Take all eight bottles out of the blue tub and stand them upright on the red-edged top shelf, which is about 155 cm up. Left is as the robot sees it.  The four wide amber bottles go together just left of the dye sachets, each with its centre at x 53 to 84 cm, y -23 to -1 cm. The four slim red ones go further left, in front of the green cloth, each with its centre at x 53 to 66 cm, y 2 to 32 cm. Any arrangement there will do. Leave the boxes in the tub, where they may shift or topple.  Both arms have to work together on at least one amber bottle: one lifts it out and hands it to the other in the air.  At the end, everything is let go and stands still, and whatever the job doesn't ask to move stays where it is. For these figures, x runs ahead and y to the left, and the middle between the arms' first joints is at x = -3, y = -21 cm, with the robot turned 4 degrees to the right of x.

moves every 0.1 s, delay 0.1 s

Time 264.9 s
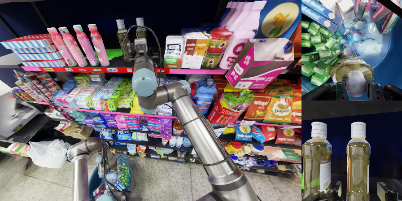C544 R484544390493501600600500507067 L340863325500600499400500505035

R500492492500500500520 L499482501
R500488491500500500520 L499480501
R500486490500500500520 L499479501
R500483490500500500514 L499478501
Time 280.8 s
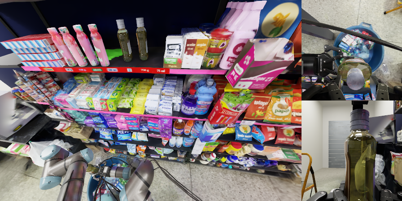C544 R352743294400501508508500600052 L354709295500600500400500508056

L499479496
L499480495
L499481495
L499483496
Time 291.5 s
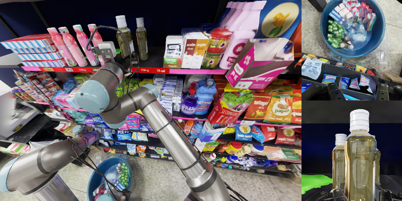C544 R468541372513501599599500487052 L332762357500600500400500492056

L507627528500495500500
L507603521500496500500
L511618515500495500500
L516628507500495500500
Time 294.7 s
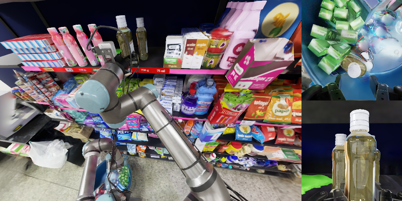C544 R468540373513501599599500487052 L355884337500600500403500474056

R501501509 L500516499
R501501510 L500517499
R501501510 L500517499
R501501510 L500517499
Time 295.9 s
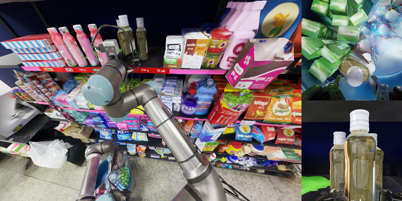C544 R469541379513501599599500487052 L355896336500600500403500474056

R501501510 L500517500
R501501510 L500517500
R501501510 L500517499
R501501510 L500517499
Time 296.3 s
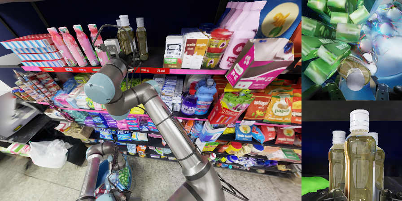C544 R470541382513501599599500487052 L355900337500600500403500474056

R501503508 L500514499500500500460
R500505505 L500511499500500500460
R500507503 L500507499500500500460
R500508502 L500504499
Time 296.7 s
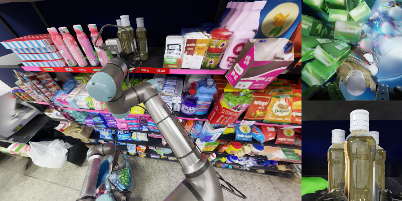C544 R470542383513501599599500487052 L355903336500600500403500474046

R500508501 L500502499500500500460
R500507500 L500501499500500500465
R501506499 L500496498500500500466
R501506499 L500492498499500500466
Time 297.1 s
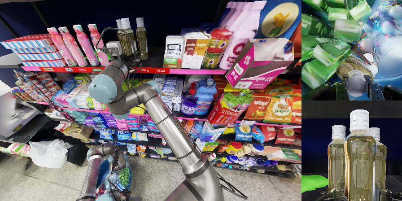C544 R470544384513501599599500487052 L355903337500600501403500474034

R501506499 L500487498
R501506499 L499482500
R501505499 L499479502
R500504499 L499479501
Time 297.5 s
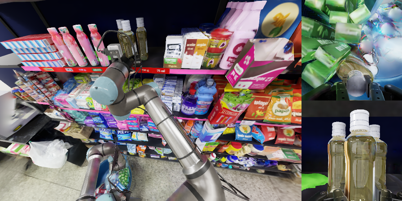C544 R470545384513501599599500487052 L355900336500600500403500474034

R500504499 L499478502
R500504500 L499478501
R499504500500501499516 L499478501
R499503500500501499516 L499478501
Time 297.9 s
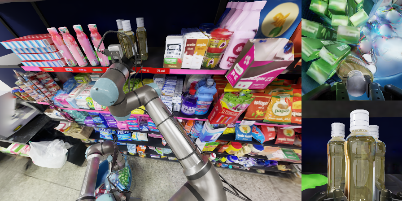C544 R470545383513500599599501487052 L355895336500600499403500474034

R499503500500501499516 L499478501
R498503501499500499516 L499478502
R498503499499500499516 L499478502
R498502497 L499478502
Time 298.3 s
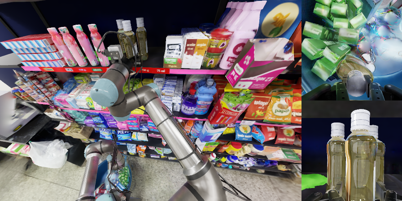C544 R470546383514500599599500486068 L355890336500600499403500474034

R498502494 L499478501
R498501492 L499478501
R499499490 L499478501
R499498490 L499478501
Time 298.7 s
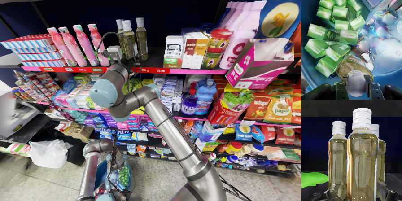C544 R469546382514501599599499486068 L355886336500600499403500474034

R499498490 L499478501
R499498489 L499478501
R499498489 L499478501
R499498489 L499478501
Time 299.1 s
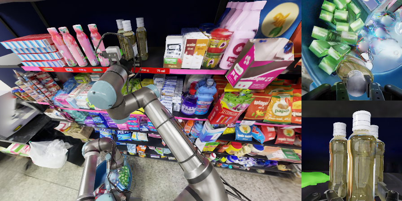C544 R469546380514501599599499486068 L355881336500600499403500474034

R499498489 L499478501
R499498490 L499478501
R499498490 L499479501
R499498490 L499479501
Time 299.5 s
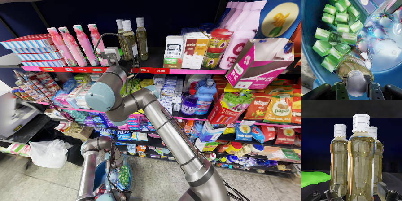C544 R469546378514501599599499486068 L355876336500600499403500474034

R499498490 L499478501
R499498489 L499478501
R499498489 L499478501
R499498489 L499478501
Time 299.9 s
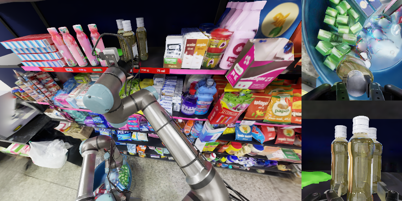C544 R468546375514501599599499486068 L355871336500600499403500474034

R499498489 L499478501
R499498490 L499479501
R500498492 L499483501
R500498492 L499484501
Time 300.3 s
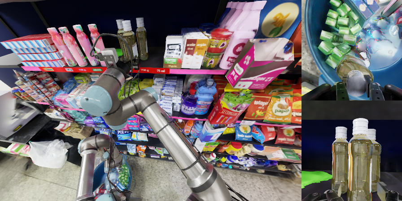C544 R468545373514501599599499486068 L355866336500600499403500474034

R500498493 L499485501
R500498493 L499486501
R499494492500500501520 L499484501
R499491491500500501520 L500482501
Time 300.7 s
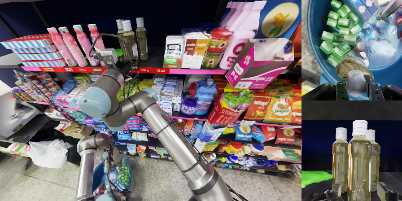C544 R468545372514501599599499486068 L355863336500600500403500474034

R499487490500500500520 L500481500
R499484489500500500520 L500479500
R499483489500500500513 L500479500
R499482488 L499479500
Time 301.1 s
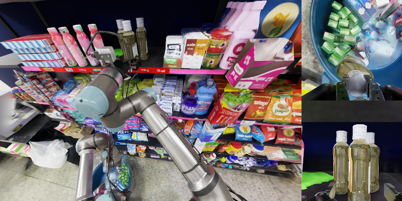C544 R468542370514501599599500486087 L355859336500600500403500474034

R499487491 L499483501
R499491494 L499488501
R499496497 L499493501
R499498499 L499496500
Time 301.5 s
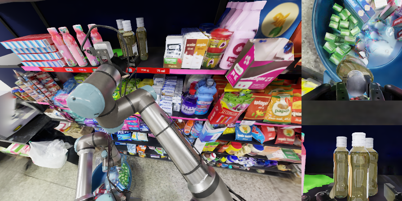C544 R468539367514501599599500486087 L355855336500600500403500474034

L499497500
hold
hold
hold
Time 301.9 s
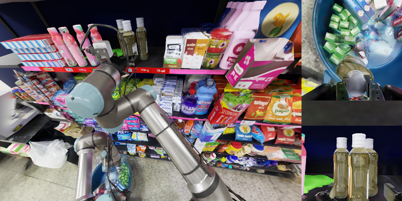C544 R467539367514501599599500486087 L355854336500600500403500474034

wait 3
L500498501
L498491505
L494479511
L490463518500499500490
L485446523
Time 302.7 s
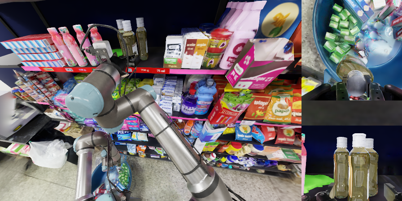C544 R467539367514501599599500486087 L354851338500600500403500474034

L482429527500498500490
L479413528
L477398527501497500490
L476385522
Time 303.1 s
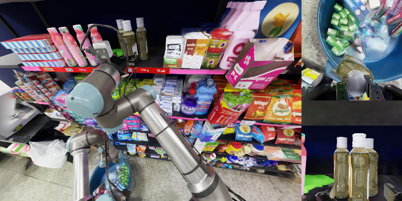C544 R467539367514501599599500486087 L349834345500600500404500473034

L477373515500497500490
L483400509
L485394501500497500490
L488388492
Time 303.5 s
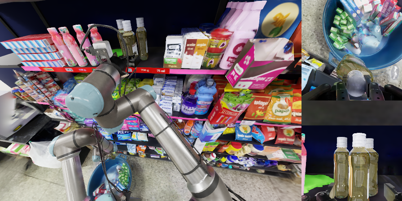C544 R467539367514501599599500486087 L344806348500600500405500470034

L489375482500497500490
L492399483
L495395474500497500490
L499393464
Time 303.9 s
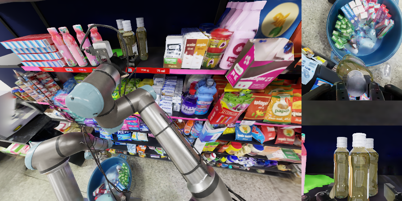C544 R467539367514501599599500486087 L342779345500600500405500468034

L503386452500497500490
L507383441500497500490
L507411451
L511416445500497500490
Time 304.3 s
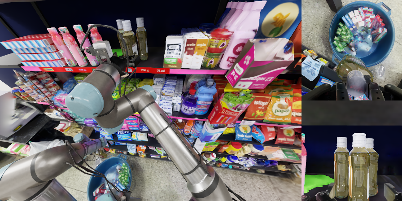C544 R467539367514501599599500486087 L342756336500600500406500466034

L514422440
L518423433500497500490
L521427428500497500490
L523435427500497500490
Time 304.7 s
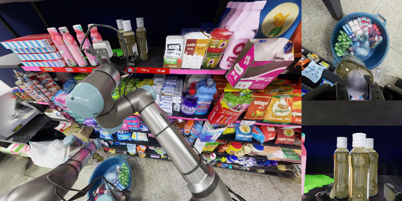C544 R467539367514501599599500486087 L345733320500600500407500464034

L523445430
L522455436
L520465445500498500490
L517474456
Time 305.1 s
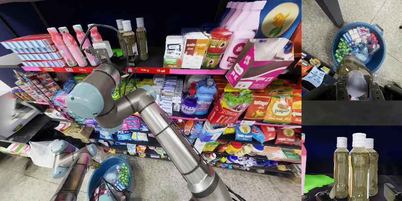C544 R467539367514501599599500486087 L351720303500600500407500462034

L512483468
L508490480
L505495488
L502498494
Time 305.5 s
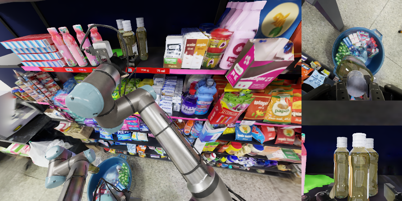C544 R467539367514501599599500486087 L353716296500600500408500461034

L501499497
hold
hold
hold
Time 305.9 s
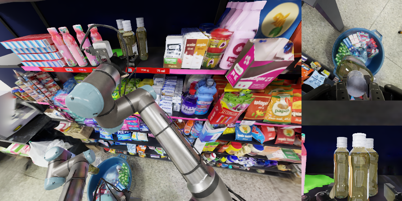C544 R467539367514501599599500486087 L354716295500600500408500461034

hold
R472513494500493500500
R411542475500478500500
R354572448500464500500
R367566451500467500500
R399551459500474500500
R415545457500478500500
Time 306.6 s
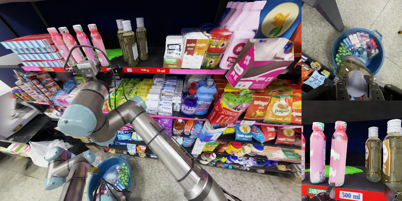C544 R438553358489501599599500511087 L354716295500600500408500461034

R445530470500485500500
R462521478500490500500
R478513487500494500500
R489507493500497500500
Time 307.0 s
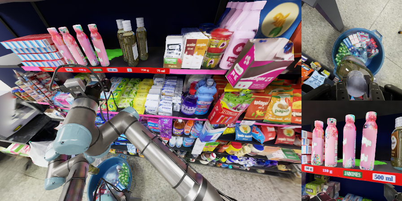C544 R426560352477501597597500523087 L354716295500600500408500461034

R494504496
R497502498
R498501499
hold
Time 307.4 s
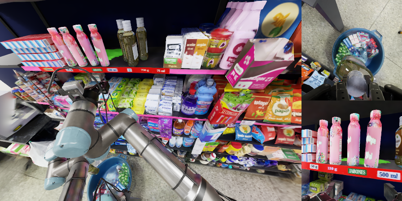C544 R424560351476501597597500524087 L354716295500600500408500461034

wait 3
R497504502
R485516506500497500500
R467536512500493500500
R445560518500488500500
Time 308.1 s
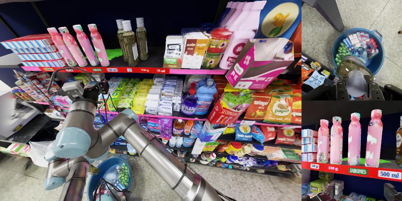C544 R422562351475500597597500525087 L354716295500600500408500461034

R425588522500483500500
R409614523500478500500
R426596518500482500500
R419615514500479500500
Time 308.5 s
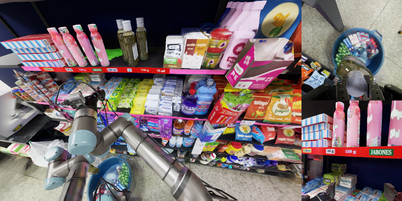C544 R404583356461500592592500539087 L354716295500600500408500461034

R442587509500484500500
R432611504500480500500
R425637496500475500500
R439616495500479500500
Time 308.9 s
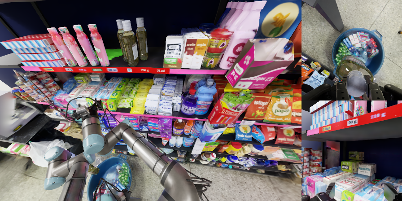C544 R388607358447500585585500553087 L354716295500600500408500461034

R436641484500475500500
R455606485500481500500
R453631473500477499500
R467600477500482499500
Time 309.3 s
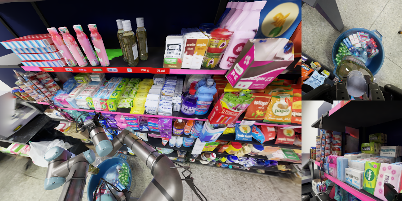C544 R373637355432500573573500568087 L354716295500600500408500461034

R466627463500477499500
R476598469500483500500
R477624453500478500500
R485596462500483500500
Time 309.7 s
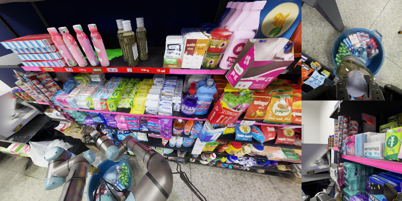C544 R365664347420500561561499580087 L354716295500600500408500461034

R489619445499478500500
R494591457499483500500
R499611439499479500500
R507624424500476500500
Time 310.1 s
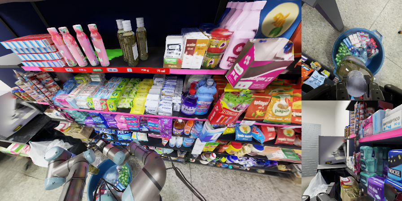C544 R362689336412500547547500588087 L354716295500600500408500461034

R508602436500480500500
R515609425500478500500
R522606419500478499500
R520583435500482499500
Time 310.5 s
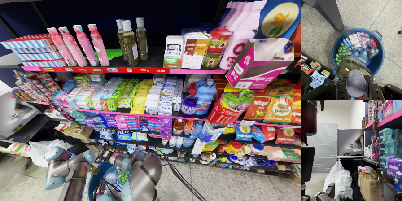C544 R364715318405500530530500595087 L354716295500600500408500461034

R524581432500482499500
R526572435500484500500
R526565439500485500500
R522551451500488500500
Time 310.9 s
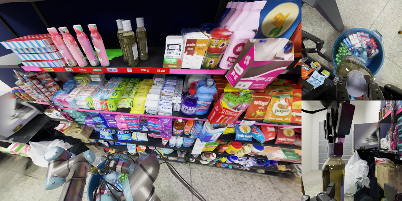C544 R370734302401500515515499599087 L354716295500600500408500461034

R516535466499492500500
R510521480499496500500
R506511490
R503506495
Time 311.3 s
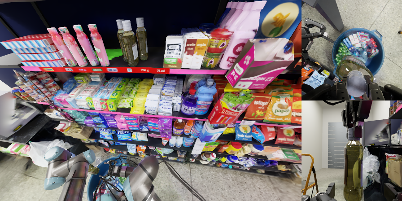C544 R373742294400500509509500600087 L354716295500600500408500461034

R502504498
R501503499
R500502499
hold
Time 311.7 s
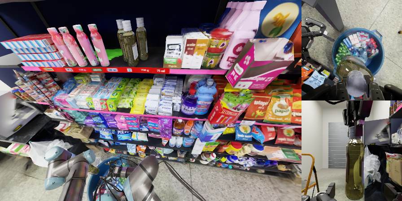C544 R374743294400500509509500600087 L354716295500600500408500461034

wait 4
R494499501
R488499502
R482499502
R479500502
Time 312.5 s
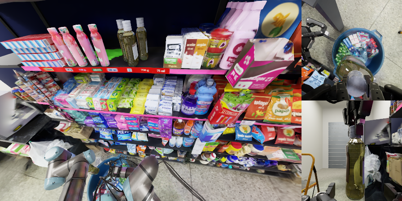C544 R372743294400500509509500600087 L354716295500600500408500461034

R477500502
R476500502
R476500501
R481500501
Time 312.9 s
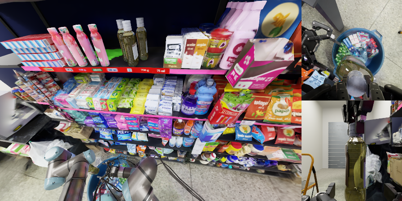C544 R367743294400500509509500600087 L354716295500600500408500461034

R481500501
R480500501
R479500502
R477500502
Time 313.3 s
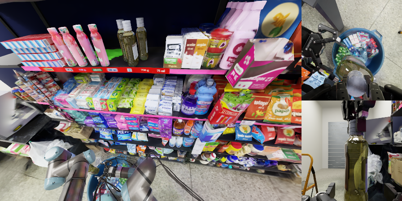C544 R362743294400500509509500600087 L354716295500600500408500461034

R476500502
R475500502
R475500501
R481500501
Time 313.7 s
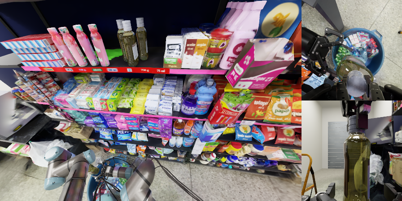C544 R356743295400500509509500600087 L354716295500600500408500461034

R486500501500500500460
R491500501500500500460
R495500501500500500460
R497500500
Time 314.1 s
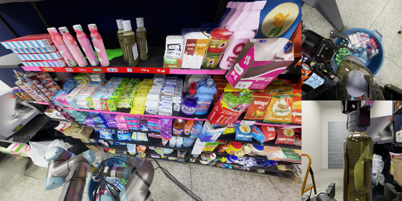C544 R353743295400500509509500600080 L354716295500600500408500461034

R499500500501500500460
R499500500501500500460
R500499500501500500460
R500499500500500500460
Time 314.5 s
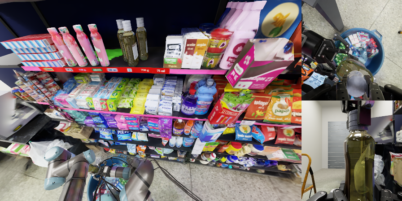C544 R352743295400500509509500600052 L354716295500600500408500461034

R500499500500500500460 L500500500500500500522
L500499500500500500522
L500493500500500500522
L500487499500500500522
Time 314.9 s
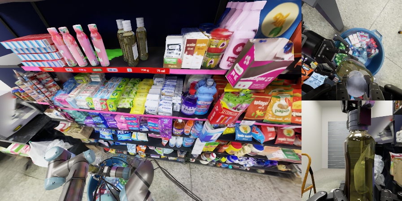C544 R352743295400500509509500600052 L354716295500600500408500461034

L500481499500500500521
L500478499500500500507
L500477498
L500478498
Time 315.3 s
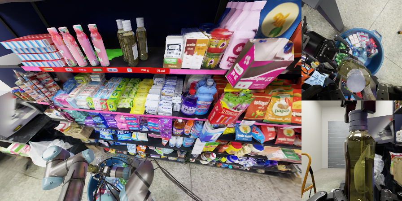C544 R352743295400501509509500600052 L354711295500600500408500461056

L500478497
L500479496
L500479496
L500480496
